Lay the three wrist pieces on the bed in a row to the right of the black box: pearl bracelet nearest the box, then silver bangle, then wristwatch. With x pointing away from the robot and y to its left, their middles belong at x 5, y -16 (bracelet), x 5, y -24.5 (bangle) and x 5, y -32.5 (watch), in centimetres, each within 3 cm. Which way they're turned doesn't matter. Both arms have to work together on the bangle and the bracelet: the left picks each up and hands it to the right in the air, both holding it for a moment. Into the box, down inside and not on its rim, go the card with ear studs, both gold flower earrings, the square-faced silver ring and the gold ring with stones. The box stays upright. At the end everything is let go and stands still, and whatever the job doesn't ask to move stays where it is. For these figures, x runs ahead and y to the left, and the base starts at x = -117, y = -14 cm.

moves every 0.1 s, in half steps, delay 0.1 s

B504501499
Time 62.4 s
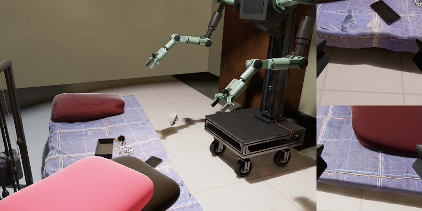C520 R475618801430566471461498592077e602575859 L573631601432567471461500592077e704577653 E500547

R493494501 B509503498
R493494501 B514504498
R496494500 B518505497
R497496501 B519505497
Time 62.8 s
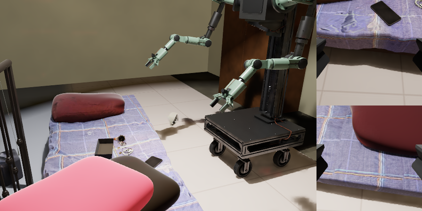C520 R473618800430566471461498592077e601575858 L571631600432567471461500592077e702577652 E500547

B519506497
B519506497
B519506497
B519506497
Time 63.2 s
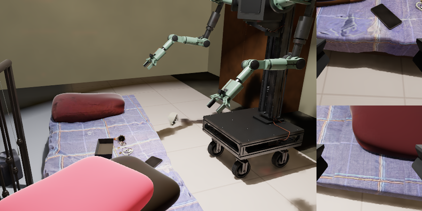C520 R470618798430566472461498592077e597575856 L567631597432567471461500592077e698577649 E500547

B519505497
B519505497
B519505497
B519506496
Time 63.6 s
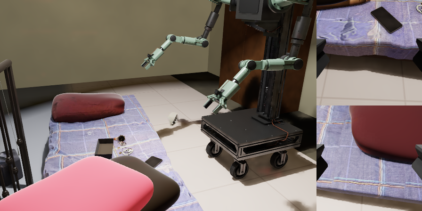C520 R465618796430566472462498592077e593575853 L561631595431567471462500592077e693577646 E500547

B519506496
B519506496
B519506497
B519506497
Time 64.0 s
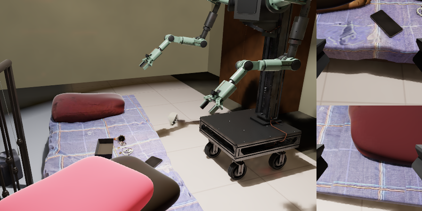C520 R461618794430566473462498593077e590575850 L556631592431567472462500593077e688577643 E500547

B519506497
B519506497
B519506497
B519505496
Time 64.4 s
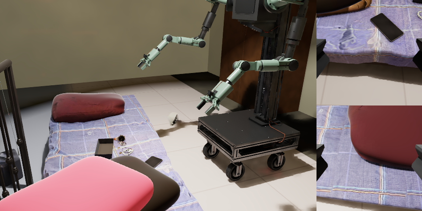C520 R457618792430566473463498593077e586575848 L551631590431567472463500593077e683577640 E500547

B519505496
B519505496
B519506497
B519506497
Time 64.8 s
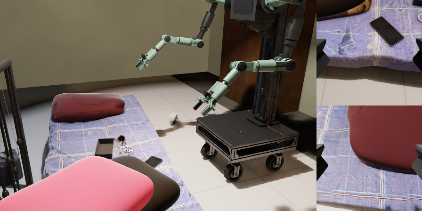C520 R454618791429566474463498593077e583575846 L547631588431567473464500593077e679577637 E500547

B519506497
B519506497
B519506496
B519506497
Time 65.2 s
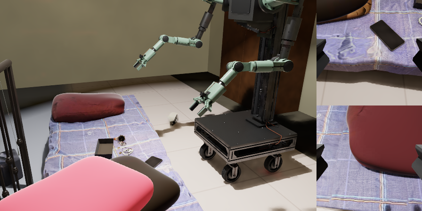C520 R450618789429566474464498593077e579575843 L541631586431567473464500593077e673577634 E500547

B519506497
B519506497
B519505496
B519505496
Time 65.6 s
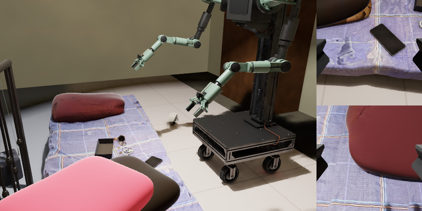C520 R446618787429566474465498594077e575575840 L536631583431567473465500594077e669577631 E500547

B519505496
B519506497
B519506497
B519506497
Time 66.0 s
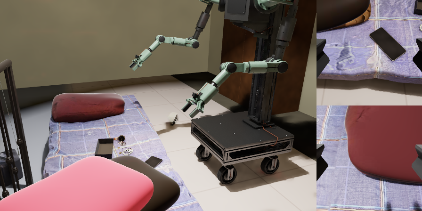C520 R442618786429566475465498594077e572575838 L530631581430567474465500594077e664577628 E500547

B519506497
B519506497
B519506496
B519506496
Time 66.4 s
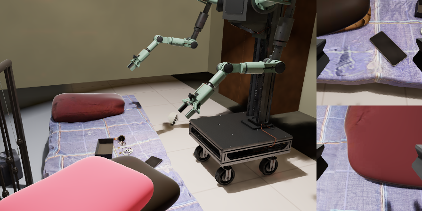C520 R438618784429566475466498594077e569575836 L526631579430567474466500594077e659577625 E500547

B519506497
B519506497
B519505497
B519505497
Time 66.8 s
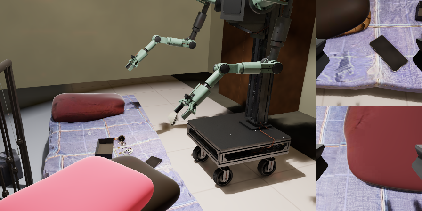C520 R434618783429566476466498594077e565575834 L521631577430567475466500594077e654577622 E500547

B519505496
B519506496
B519506496
B519506497
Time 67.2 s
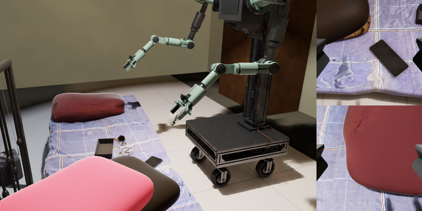C520 R430618781429566476467498594077e561575831 L515631575430567475467500594077e649577619 E500547

B519506497
B519506497
B519506497
B519506497
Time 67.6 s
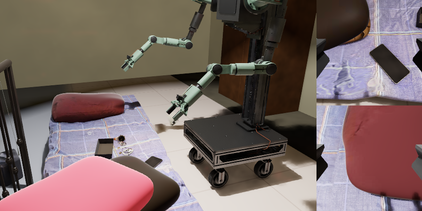C520 R426618780428566477468498595077e557575829 L510631573430567476468500595077e644577616 E500547

B519506496
B519506496
B519506497
B519505497
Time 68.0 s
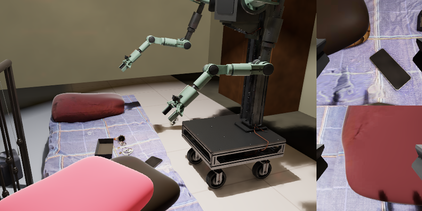C520 R422618778428566477468498595077e554575826 L504631571430567476468500595077e639577613 E500547

B519505497
B519505497
B519506496
B519506496
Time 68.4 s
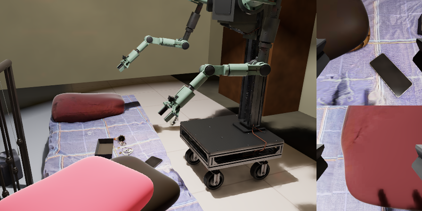C520 R418618777428566477469498595077e550575824 L500631569429567476469500595077e634577611 E500547

B519506497
B519506497
B519506497
B519506496
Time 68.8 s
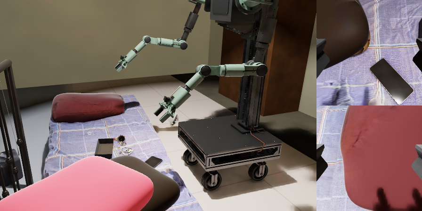C520 R414618776428566478469498595077e547575822 L494631567429567477469500595077e629577608 E500547

B519506496
B519506496
B519506497
B519506497
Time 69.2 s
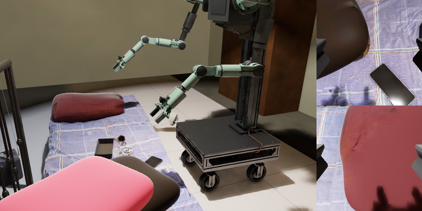C520 R410618774428566478470498595077e543575820 L488631565429567477470500595077e624577605 E500547

B519506497
B519505497
B519505497
B519505497
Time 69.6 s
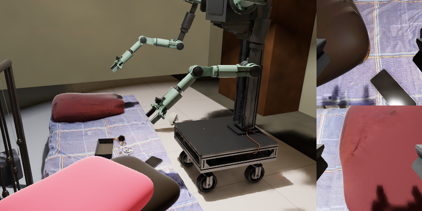C520 R406618773428566479470498596077e539575817 L483631563429567478471500596077e619577602 E500547

B519506496
B519506496
B519506497
B519506497
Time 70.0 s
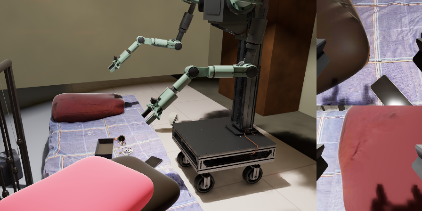C520 R402618772428566479471498596077e535575816 L478631562429567478471500596077e614577600 E500547

B519506497
B519506496
B519506496
B519506496
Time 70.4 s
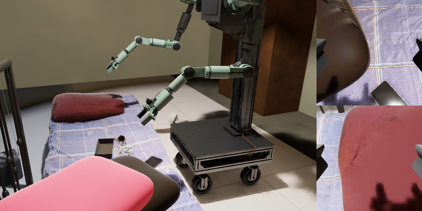C520 R398618770427566480472498596077e532575813 L473631560429567479472500596077e609577597 E500547

B519506497
B519506497
B519506497
B519505497
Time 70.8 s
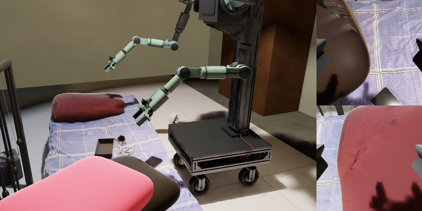C520 R394618769427566480472498596077e527575811 L467631558429567479472500596077e603577594 E500547

B519505496
B519505496
B519506497
B519506497
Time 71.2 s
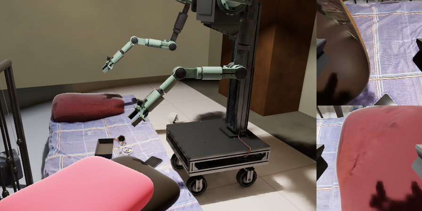C520 R390618768427566481473498596077e523575809 L461631556428567480473500596077e598577592 E500547

B519506497
B519506497
B519506497
B519506496
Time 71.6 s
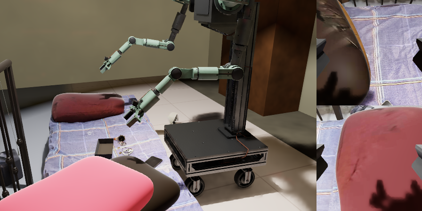C520 R386618766427566481473498596077e520575807 L457631555428567480473500596077e593577590 E500547

B519506496
B518506496
B518506497
B518506497
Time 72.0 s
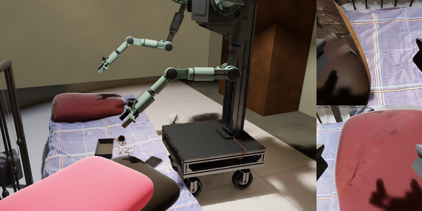C520 R382618765427566482474498597077e516575805 L451631553428567481474500597077e588577587 E500547

B519506497
B519506497
B519506497
B519506497
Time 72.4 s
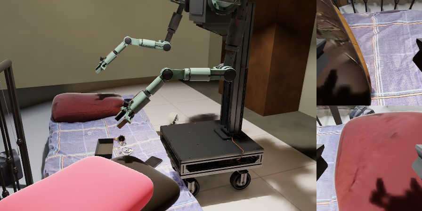C520 R377618764427566482475498597077e512575803 L446631551428567481475500597077e583577584 E500547

B519505496
B519505496
B519505497
B519506497
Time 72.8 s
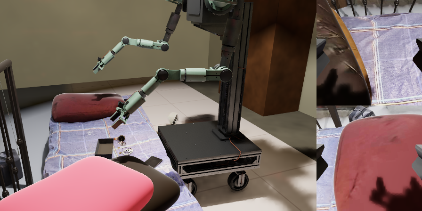C520 R374618763427566482475498597077e509575801 L441631550428567481475500597077e578577582 E500547

B519506497
B519506496
B519506496
B519506497
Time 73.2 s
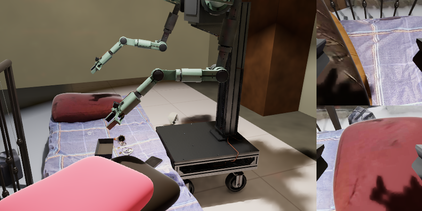C520 R370618762427566483476498597077e505575799 L435631548428567482476500597077e573577580 E500547

B519506497
B519506497
B519506497
B514505497
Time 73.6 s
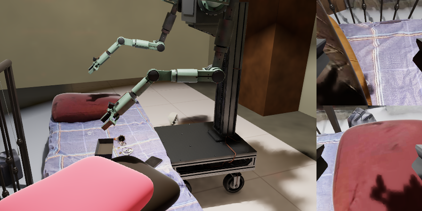C520 R365618760427566483476498597077e501575797 L429631547428567482477500597077e567577577 E500547

B509503498
hold
hold
hold
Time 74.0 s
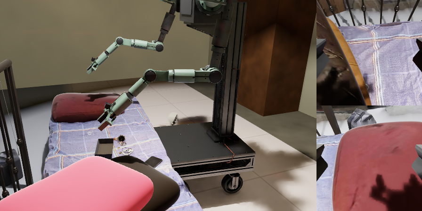C520 R363618760426566484477498597077e499575796 L427631546428567482477500597077e565577576 E500547

L499506512502500498500e498500502
L500524547505502495500e494500509
L502548591509504490500e488502518
L508566627512504484500e482502525
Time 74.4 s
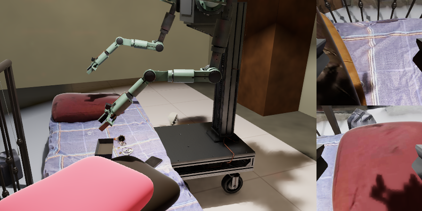C520 R363618760426566484477498597077e499575796 L427636556430570486478497597077e563577578 E500547

L514572655511504480500e478500532
L525574670509504479500e475500537
L535572678509504479500e476500542
L543562672504502480500e474498543
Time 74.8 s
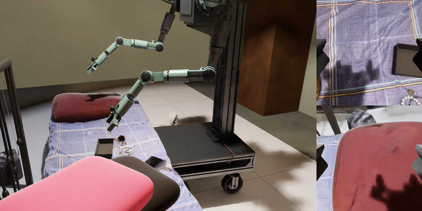C520 R363618760426566484477498597077e499575796 L433653591442581493478492597077e559577585 E500547

L545550662499502485500e473496545
L545538646494502488500e477496546
L542526622494502492500e478494544
L534516602493502496500e483494539
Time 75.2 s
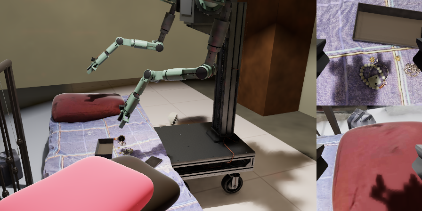C520 R363618760426566484477498597077e499575796 L443662623450586492478496597077e554576594 E500547

L527508580492500500500e484494533
L518502555e490496524
L511500531e495498513
L504500511e497498505
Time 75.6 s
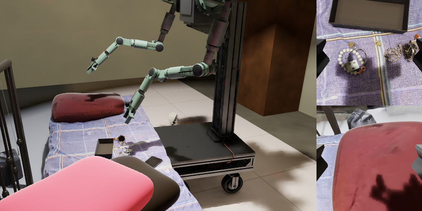C520 R363618760426566484477498597077e499575796 L447663636450586489478499597077e551575600 E500547

hold
hold
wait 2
R501510486498498498500e497500495
R509540453498496491500e487498483
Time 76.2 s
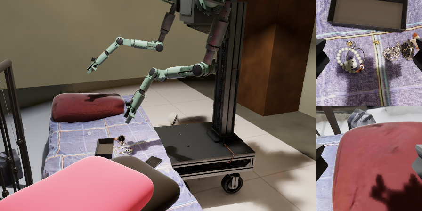C520 R363618759427566483477499597077e498574794 L447663636450586489478499597077e551575600 E500547

R518572410498492483500e477496466
R531596374497488477500e466492451
R545610352498486473500e460488442
R562614344502484472500e455484435
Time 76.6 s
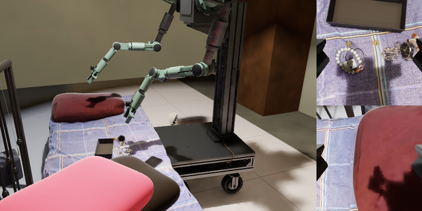C520 R371638735441577477470505595077e492573786 L447663637450586489478500598077e551575600 E500547

R572612352506482473500e454478432
R575604373510482474500e454474432
R576590400513484476500e455472435
R567574427516486483500e462472440
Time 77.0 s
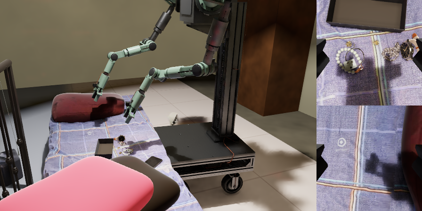C520 R388662708461589477459506591077e483568773 L447663637450586489478500598077e551575600 E500547

R553558454515490487500e470474450
R538540476512492490500e476478462
R519520488507494495500e486486479
R505506497e494494490
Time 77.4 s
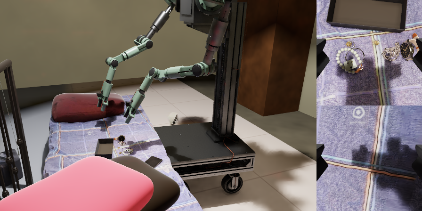C520 R396671702468593482454501589077e478564765 L447663637450586489478500598077e551575600 E500547

hold
hold
hold
hold
R493508494502500498500 L500510498501492496470
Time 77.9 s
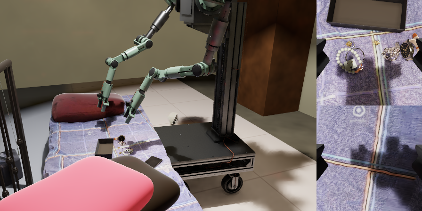C520 R396671702469593483453500588077e476563763 L447663637450586489478500598077e550575601 E500547

R488514491 L501522496504484493470
R484512488500500498500 L498522498506484493479e460492495
R483512486501500496500 L499522496506484493500e454492486
R482512488 L497524493504484491505
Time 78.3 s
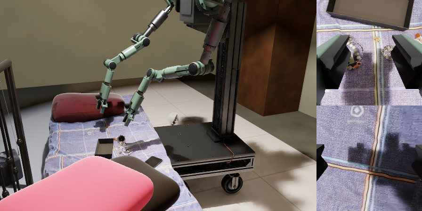C520 R394675701471595485453500588077e470556757 L447668636456589486466497594044e545574602 E500547

R481508485500500498500 L497524493506484491500
R485510486503500497500 L497522495506484493500
R481506485 L499522496506482493500e463530484
R483516486500502498500 L499528496506482491500e458538476
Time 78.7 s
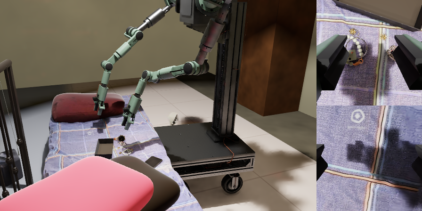C520 R390676698472595485453500588077e461548749 L447672634463592485455497589045e539575602 E500547

R488522491501502496500e481520483 L497528493504486491500
R484516488 L497528495506484493500
R480514487500500498500 L499528496506482493500
R484518488503500497500 L499526496506482491500e464540480
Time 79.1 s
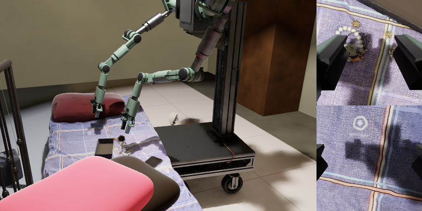C520 R387680695474596486454500589077e458553746 L447678632471594484444496583045e533582600 E500547

R482518488 L499526496506484491500e457540472
R483516486503500497500e490538488 L496526491504486493500
R484518488503500495500 L497528495506484493500
R484518488 L499528496506482491500e471542485
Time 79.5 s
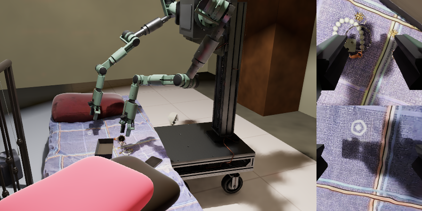C520 R384684693476596488454500589077e455558743 L447684631479597485432497573045e525591597 E500547

R480518487503500495500 L499528496506482491500e466540480
R484518488500500498500 L499528494506484493500
R488512491503500495500 L499516496503492497500
R490514492503500495500 L498516498503490495500
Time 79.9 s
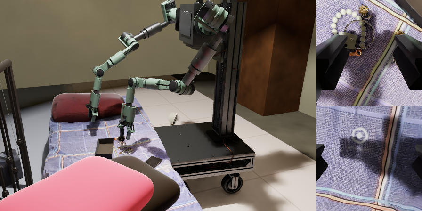C520 R381686692477597488454500589077e454564741 L447688631485598487425498566045e521597595 E500547

R492510492e494536499 L498514498503492497500e474530478
R492512492 L498516500503492497500e471528473
R488514491500500498500 L499522496504488493500
R491512494 L498518498503490495500
